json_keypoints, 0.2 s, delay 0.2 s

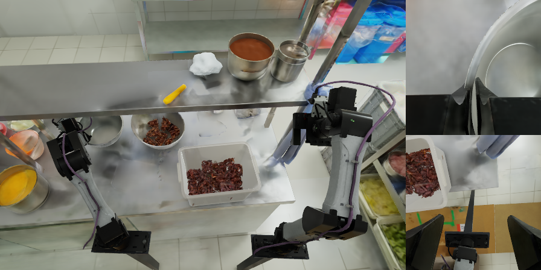R 277 -339 450, 51 1 -86, 0 -100 -2, 87. L 481 611 81, 56 46 -69, 77 -60 22, 4. Camera -162 16 1117, 56 -1 -83, 2 -100 3
{"right": {"points": [215.4, -341.1, 553.5, 276.6, -285.8, 451.3, 277.0, -392.8, 449.6]}, "left": {"points": [413.4, 555.6, 164.1, 490.0, 603.4, 84.1, 471.3, 618.1, 78.7]}}

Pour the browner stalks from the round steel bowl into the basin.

{"right": {"points": [215.2, -341.1, 553.7, 276.5, -285.8, 451.4, 276.9, -392.8, 449.8]}, "left": {"points": [410.0, 556.7, 147.6, 483.4, 603.1, 64.1, 467.9, 614.8, 59.4]}}
